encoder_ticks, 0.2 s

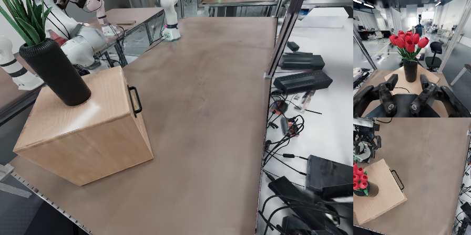R joints -7 -51 16 -139 -50 89 90, 289 -165 575, 4 -88 -48, -100 -4 0, 64. Camera 844 -541 652, -36 56 -74, 90 41 -12
1970,1465,2226,471,1484,3058,3076,64

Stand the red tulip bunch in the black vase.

done
